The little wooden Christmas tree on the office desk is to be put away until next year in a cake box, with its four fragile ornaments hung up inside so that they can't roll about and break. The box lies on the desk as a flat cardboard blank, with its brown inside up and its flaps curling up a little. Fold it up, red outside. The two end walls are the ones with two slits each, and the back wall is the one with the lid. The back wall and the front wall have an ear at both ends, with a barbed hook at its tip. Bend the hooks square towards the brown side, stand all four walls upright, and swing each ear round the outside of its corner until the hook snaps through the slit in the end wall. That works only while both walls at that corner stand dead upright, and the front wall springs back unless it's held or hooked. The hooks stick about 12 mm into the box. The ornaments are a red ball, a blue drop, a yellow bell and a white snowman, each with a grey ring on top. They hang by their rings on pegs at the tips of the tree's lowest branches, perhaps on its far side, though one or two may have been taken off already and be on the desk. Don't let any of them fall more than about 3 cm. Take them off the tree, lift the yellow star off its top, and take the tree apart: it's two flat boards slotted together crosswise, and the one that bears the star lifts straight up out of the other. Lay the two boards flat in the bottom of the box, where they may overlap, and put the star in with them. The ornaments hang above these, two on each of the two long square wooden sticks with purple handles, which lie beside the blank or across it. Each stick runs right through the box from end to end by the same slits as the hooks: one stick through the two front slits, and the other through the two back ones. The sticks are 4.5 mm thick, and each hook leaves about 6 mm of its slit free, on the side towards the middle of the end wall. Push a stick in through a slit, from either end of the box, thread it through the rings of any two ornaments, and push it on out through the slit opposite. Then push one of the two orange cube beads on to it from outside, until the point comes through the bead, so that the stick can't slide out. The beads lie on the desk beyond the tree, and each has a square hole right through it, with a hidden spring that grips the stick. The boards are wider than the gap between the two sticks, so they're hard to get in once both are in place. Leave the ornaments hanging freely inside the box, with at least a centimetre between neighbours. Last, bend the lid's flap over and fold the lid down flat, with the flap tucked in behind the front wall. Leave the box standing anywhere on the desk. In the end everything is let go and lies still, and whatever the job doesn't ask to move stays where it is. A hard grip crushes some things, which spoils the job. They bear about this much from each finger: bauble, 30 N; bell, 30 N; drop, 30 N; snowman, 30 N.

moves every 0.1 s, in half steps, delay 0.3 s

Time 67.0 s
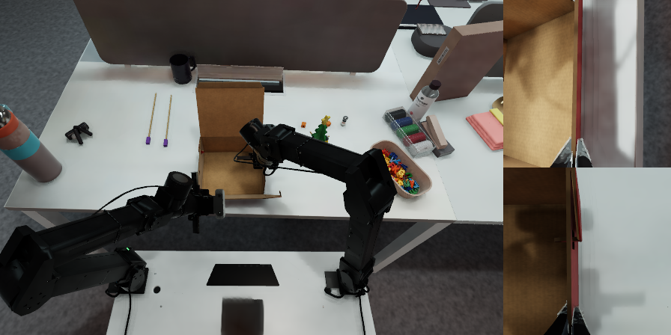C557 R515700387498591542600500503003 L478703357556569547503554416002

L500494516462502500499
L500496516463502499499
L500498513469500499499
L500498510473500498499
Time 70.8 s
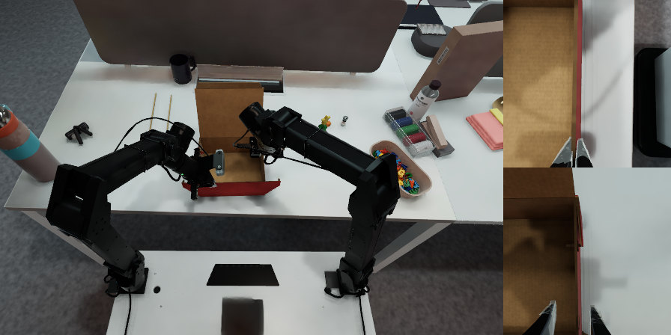C557 R515684386498591541600501501036 L477700366558582501504499400002

R506524462472530507500
R506522462474530505500
R507524461472530504500
R506522462471530505500
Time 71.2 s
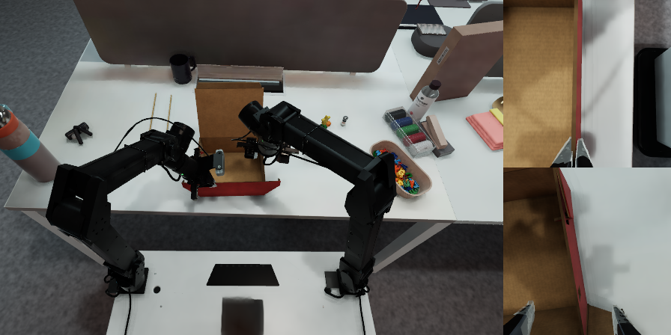C557 R516686380500596527599504484054 L477700366558582501504499400002

R504516476482520504500
R504514476484518502500
R504514476484518502500
R505514473481518502500
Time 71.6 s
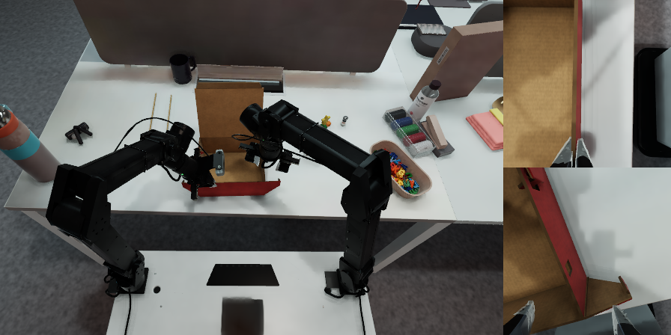C557 R517689374500599513594504468054 L477700366558582501504499400002

R504514482487512500500
R503514485488510501500
R505512483488510501500
R504512482487512500500
